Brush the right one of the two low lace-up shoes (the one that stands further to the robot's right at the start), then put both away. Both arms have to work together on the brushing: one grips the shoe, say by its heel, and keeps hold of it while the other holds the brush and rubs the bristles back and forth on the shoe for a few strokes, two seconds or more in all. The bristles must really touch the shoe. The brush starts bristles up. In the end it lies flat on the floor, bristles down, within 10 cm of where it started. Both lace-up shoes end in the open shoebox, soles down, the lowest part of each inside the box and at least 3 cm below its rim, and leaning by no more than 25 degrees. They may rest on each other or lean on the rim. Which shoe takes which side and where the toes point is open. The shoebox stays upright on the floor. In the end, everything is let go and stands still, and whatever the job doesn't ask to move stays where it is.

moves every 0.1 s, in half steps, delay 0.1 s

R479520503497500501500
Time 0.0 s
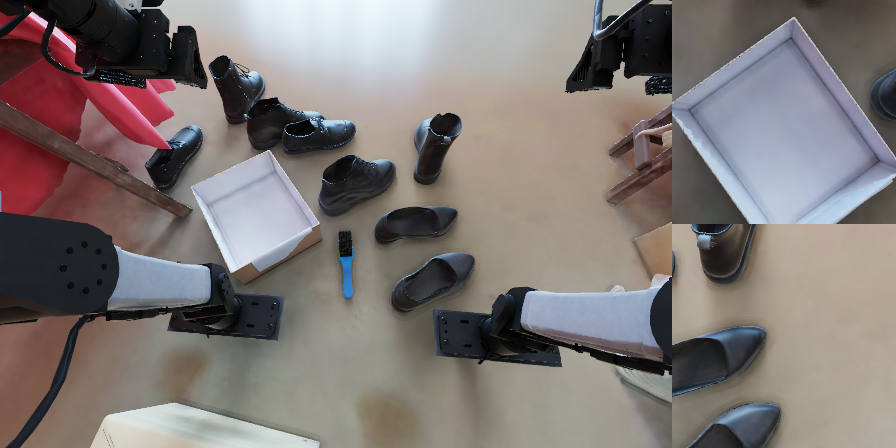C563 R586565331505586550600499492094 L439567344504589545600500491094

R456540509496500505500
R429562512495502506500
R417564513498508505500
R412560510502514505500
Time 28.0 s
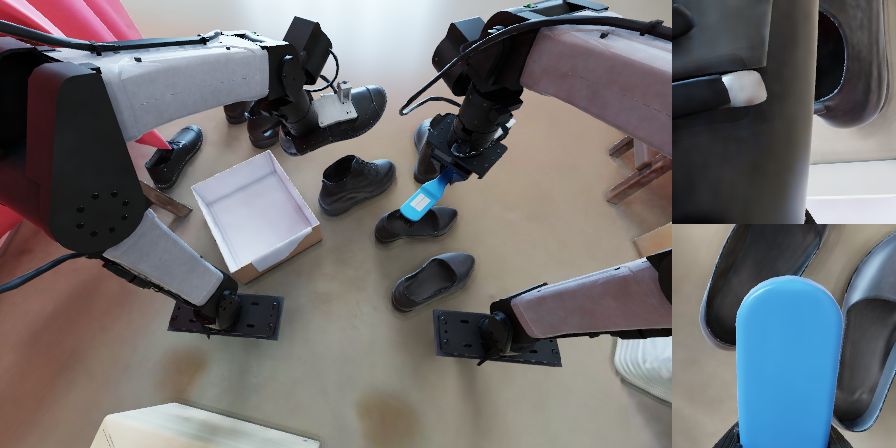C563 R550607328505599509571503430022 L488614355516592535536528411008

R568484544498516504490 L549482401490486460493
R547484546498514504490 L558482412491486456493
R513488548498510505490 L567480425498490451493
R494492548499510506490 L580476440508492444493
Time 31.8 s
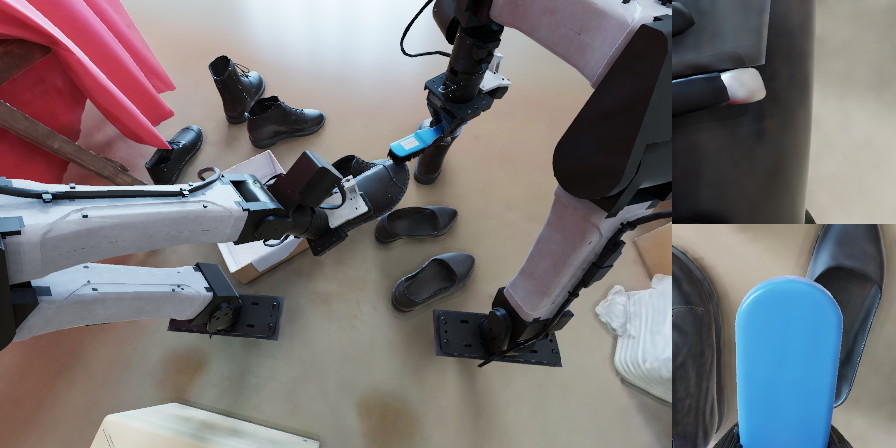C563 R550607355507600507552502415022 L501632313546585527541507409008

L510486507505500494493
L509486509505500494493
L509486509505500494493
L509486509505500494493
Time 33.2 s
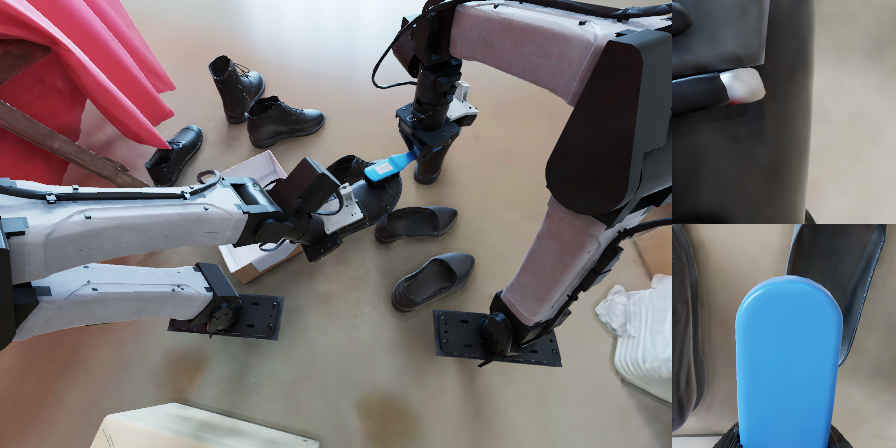C563 R537615346507600502552498415022 L498635311541588523541505409008

R470492484510500502490 L533460528516502483493
R500490500508500501490 L535460529516502483493
R527488517508500501490 L535460529516502483493
R550488529508502501490 L535460529516502483493
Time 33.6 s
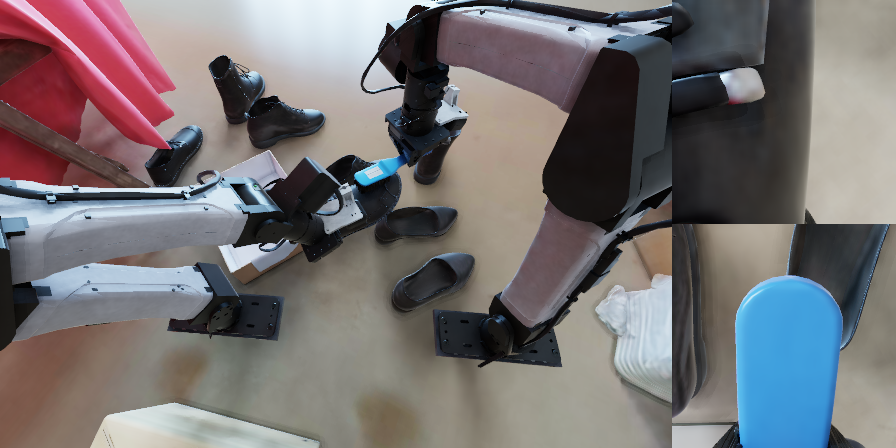C563 R533615344507600503553499415022 L498635311541588523541505409008

R564488538508500501490 L534460526516502483493
R574486545511498496490 L532462526516502485493
R579484549512496492490 L531462527514502484493
R569484547512494492490 L530464527514502484493
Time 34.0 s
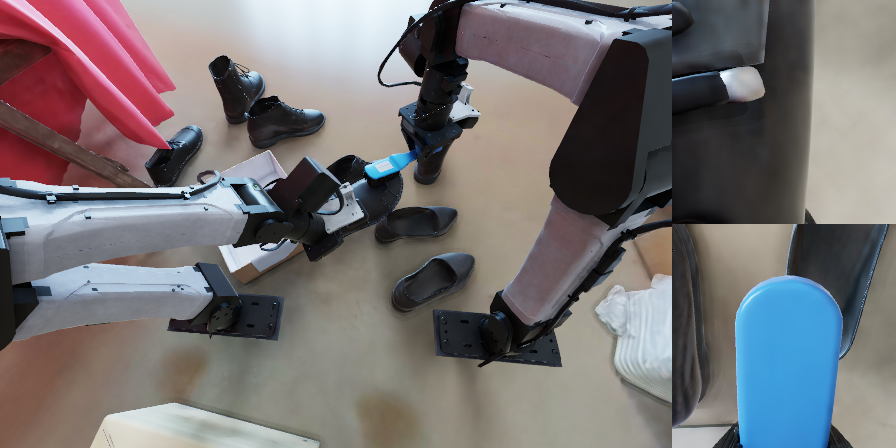C563 R540615347503600501550500413022 L499635311543587524541505409008

R557486543510492492490 L527466523513502486493
R547496537508492493490 L525468518512502488493
R542502532506492492490 L521470516511502490493
R514502513505492494490 L520470518511502490493
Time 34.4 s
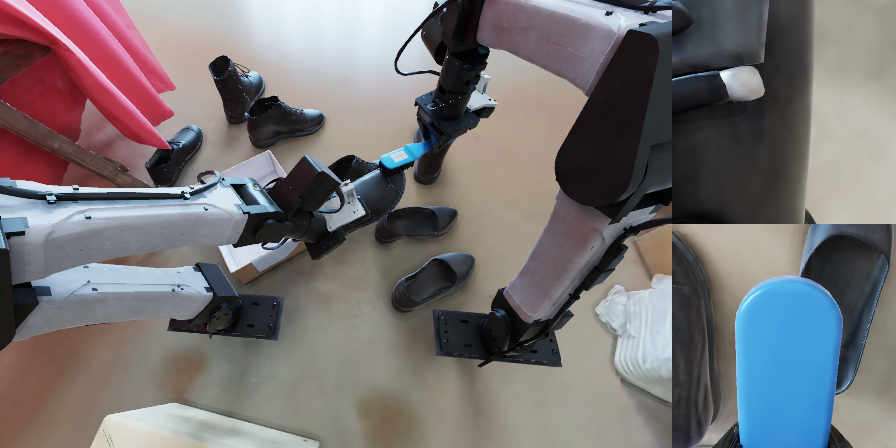C563 R546613351503600504550502413022 L500634312544586525541506409008

R490502498505494494490 L519472517510502492493
R469500486505494494490 L519472517510502492493
R456504476505496494490 L519472517510502492493
R450504469504498495490 L520470518511502490493
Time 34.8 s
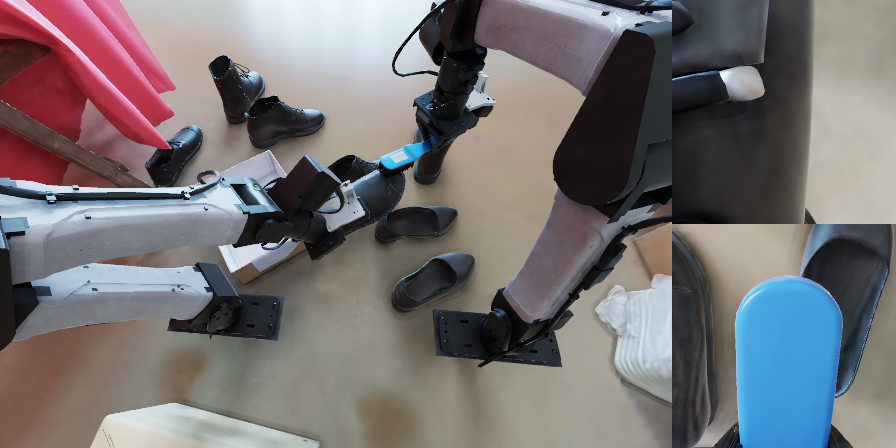C563 R544614351504600504552501415022 L499634312544586525541505409008

R455502469506500496490 L523468522512502488493
R461494474507502499490 L529464524513502486493
R461490474509502500490 L531462527514502484493
R466488478508502501490 L533462528516502483493
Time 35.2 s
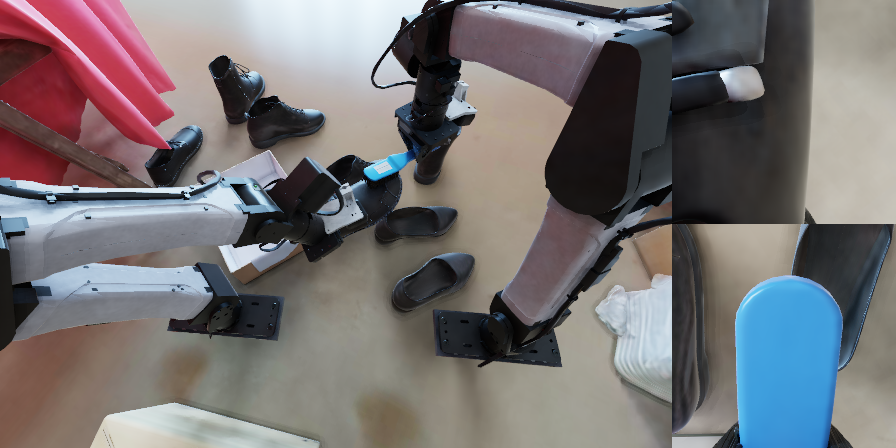C563 R537615347506600503553499415022 L498635311542588523541505409008

R472490480508502501490 L534462526516502483493
R503490497506502501490 L534462526516502483493
R531490514506502501490 L531462527515502482493
R554488527506502501490 L531462527514502484493
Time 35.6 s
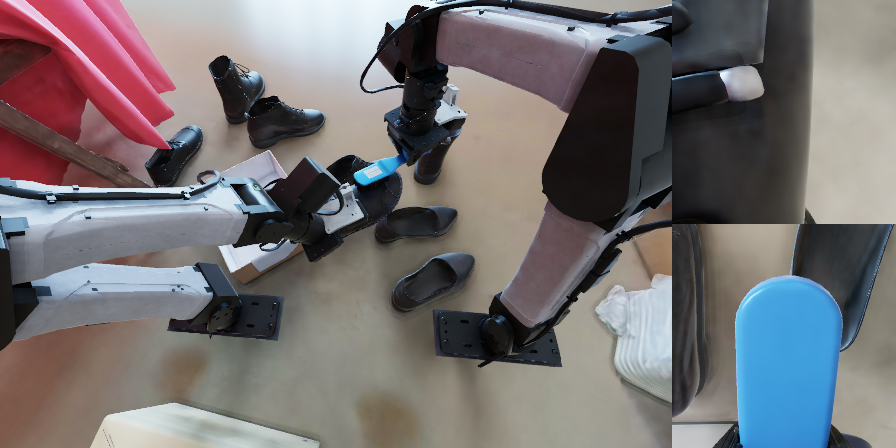C563 R533615344506600503553499415022 L498635311542588524541505409008

R568488535506500501490 L530464525514502484493
R578486542509498495490 L529464522513502486493
R582486546511496490490 L529464522513502486493
R572486544511494490490 L527466523513502486493
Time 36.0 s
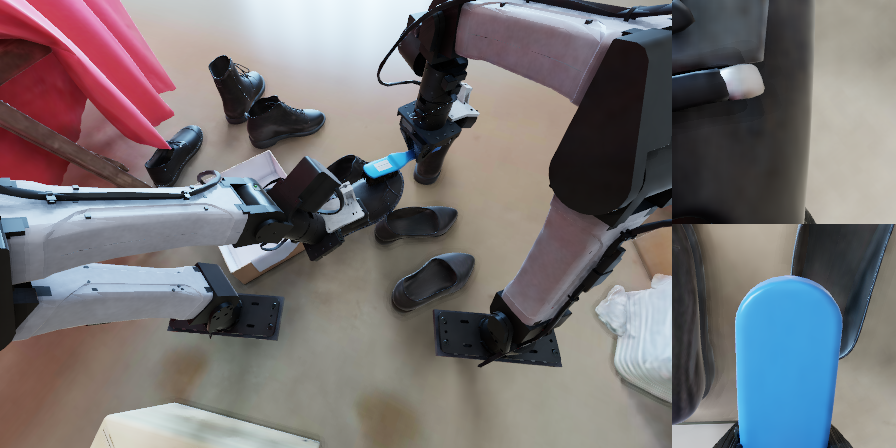C563 R539615347502600502550501413022 L499635311543587524541505409008

R561490541509492491490 L523468522512502488493
R552492535509492491490 L520470518511502490493
R548500530506494492490 L519472515509502491493
R517504510506494492490 L518474515509502491493
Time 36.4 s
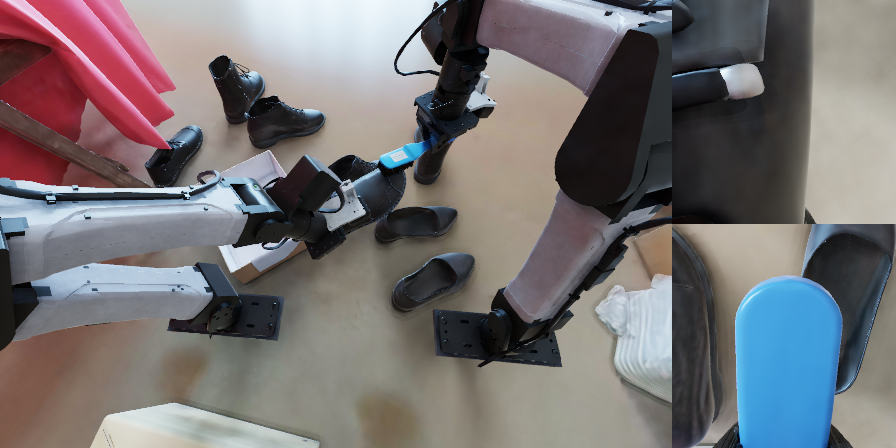C563 R546613352502600504550502413022 L500634312545586526541506409008

R490504498506494492490 L517474516509502491493
R469504486505494494490 L518474515509502491493
R456504476505496494490 L518474515509502491493
R450502471504498495490 L519472515509502491494
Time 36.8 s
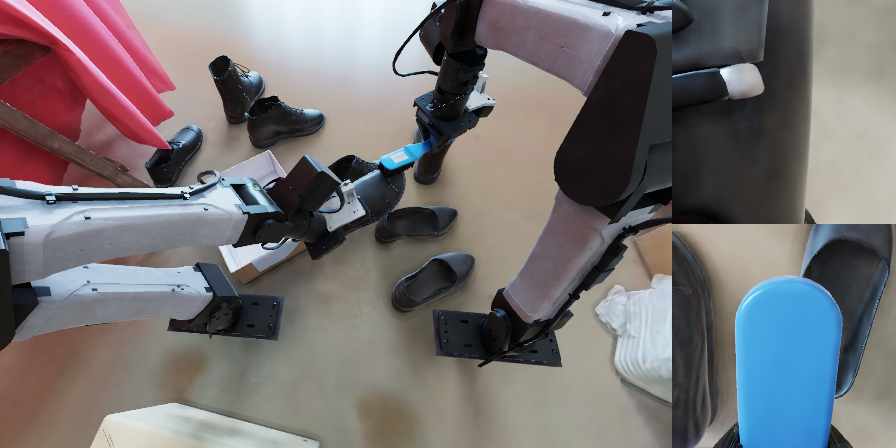C563 R545614351504600504552501414022 L500634312544586525541505409008

R452498470506500496490 L525470518511502490493
R458494472507502499490 L528466521513502486493
R462492472507502499490 L529464524513502486493
R469490477506502501490 L530464527514502484493
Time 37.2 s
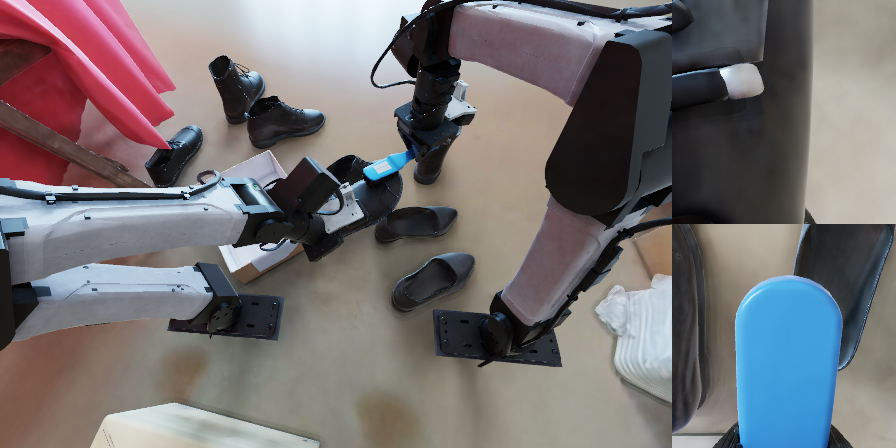C563 R537615347506600504553500415022 L498635311542588524541505409008

R474490479506502501490 L530464525514502484494
R503490497506502501490 L530464525514502484494
R532490512506502501490 L531464523514502484494
R553488524506502501490 L530464525514502484494
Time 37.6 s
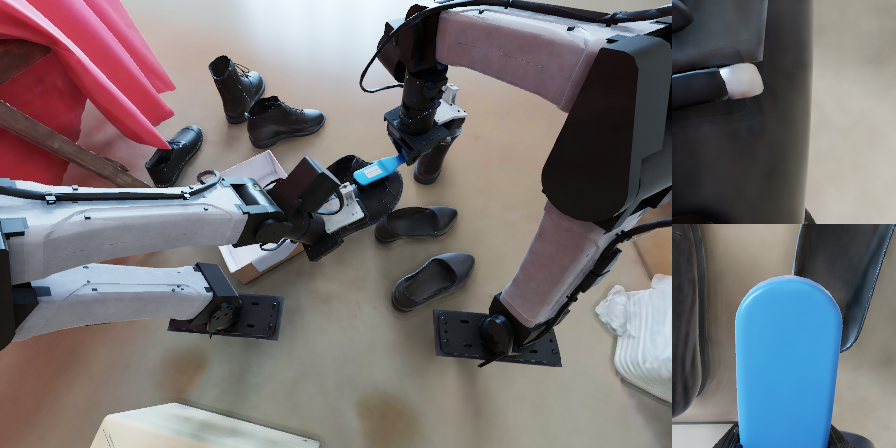C563 R533615345506600504553500415022 L499635311542587524541505409008

R561488530506500501490 L529466524513502486493
R565486532509498495490 L527466523513502486494
R564486533510496492490 L526468521512502488494
R559484534511496490490 L526466521512502488493
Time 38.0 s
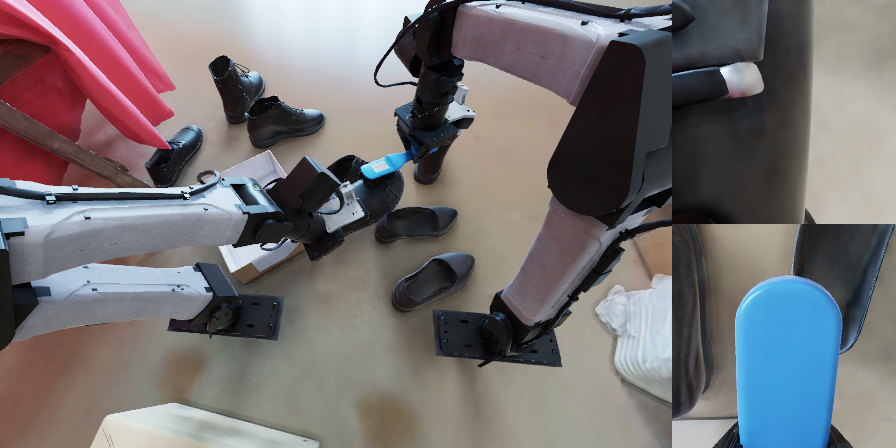C563 R537615346501600501551501414022 L499635311543587524541505409008

R551484532511494490490 L526468521512502488494
R544484529511494490490 L523468522512502488494
R536488523509494491490 L522470519511502490494
R536490523509496491490 L520472518511502490494
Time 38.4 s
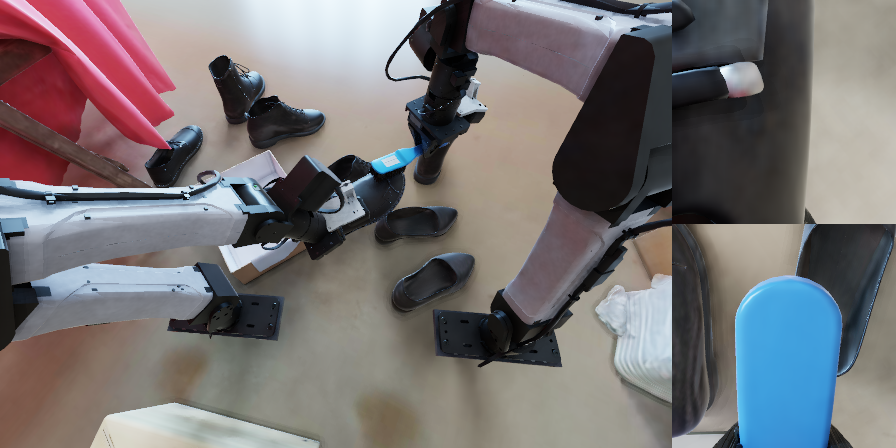C563 R541614349502600503551502414022 L500634312544586525541506409008

R538492524509496491490 L520472518509502489494
R539492524507496490490 L519472517509502491494
R538492524507496490490 L519472515509502491494
R532496521506496492490 L519474515509502491494
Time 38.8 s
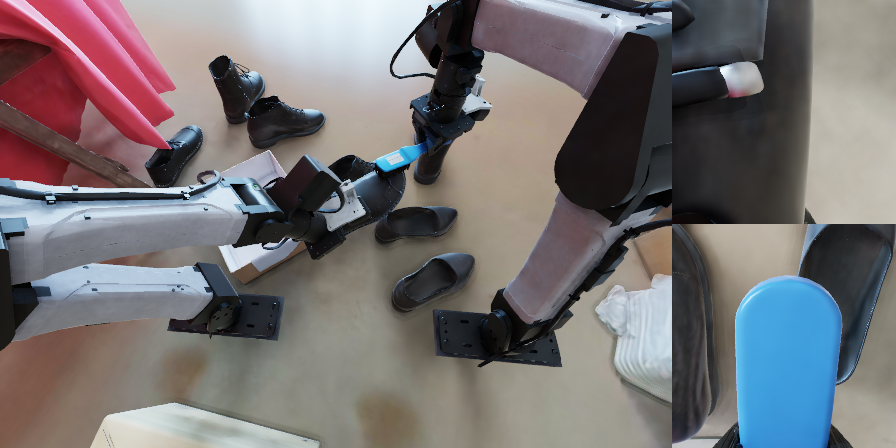C563 R544614350502600504551502414022 L500634312545586526541506409008

R526502516506496492490 L518474515509502491494
R523502513506496492490 L518474515508502493494
R521502512506496492490 L518474513508502493494
R521506512504496491490 L517474512508502493494
R521508512505496494490 L516474514508502493494
R500500500500500500490 L516474514508502493494
L516474514508502493494
L516474514508502493494
R504500502 L516474514508502493494
R504500502 L516476514508502493494
L516476514508502493494
L516476514508502493494
R504500502 L517476512508502493494
L517476512508502493494
L517478512508502493494
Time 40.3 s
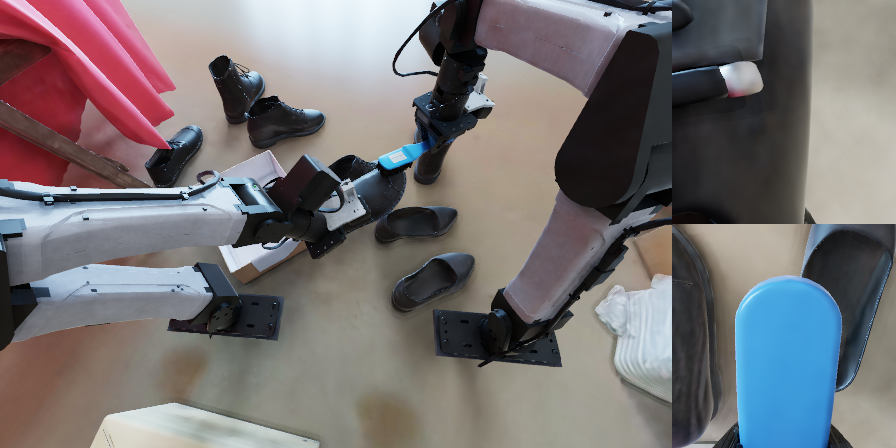C563 R545613351502600504551502414022 L500634312545585526541506409008

L516478514508502493494
L516478514508502493494
R504486502 L489488500496498505494
R507472503 L463496485482494516494
R507458503 L429498468468486527494
R508454501 L397510451454478538494
